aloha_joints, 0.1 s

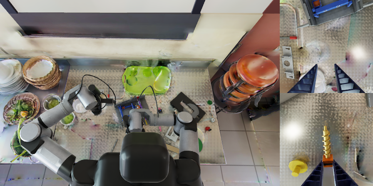R joints -71 -26 68 -106 -73 93 3, 223 6 33, -9 1 -100, -1 -100 -1, 20. L joints -74 79 -57 -110 91 82 123, 386 238 171, 12 -10 -99, -99 -7 -11, 35. Camera 44 -2 1171, 41 -2 -91, 0 -100 2
[-1.298, 1.372, -0.988, -1.926, 1.585, 1.439, 2.155, 0.34, -1.245, -0.449, 1.191, -1.848, -1.276, 1.622, 0.056, 0.19]

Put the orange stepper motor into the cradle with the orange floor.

[-1.219, 1.548, -0.968, -2.069, 1.519, 1.316, 2.147, 0.33, -1.310, -0.478, 1.070, -1.872, -1.343, 1.669, 0.199, 0.00]
